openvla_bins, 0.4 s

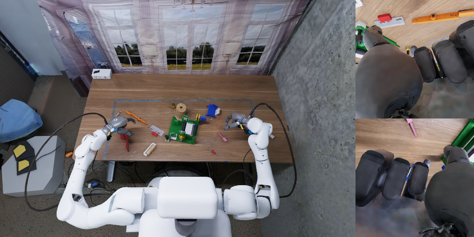R 296 53 1291, -40 61 68, -38 57 -73, 31, tips -66 -140 233, -63 -180 234, -26 -135 139, -12 -144 129, 5 -151 122. L -283 66 1318, 31 43 85, 1 -89 45, 64, tips -77 131 219, -77 208 219, -32 147 125, -13 153 117, 9 153 118. Camera 1335, 1 -48 -88

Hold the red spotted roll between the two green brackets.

128 128 128 128 128 128 84 128 128 128 128 128 128 128 128 128 128 128 128 128 128 128 52 137 160 126 147 93 210 127 124 127 126 133 127 128 128 128 128 128 128 128 128 128
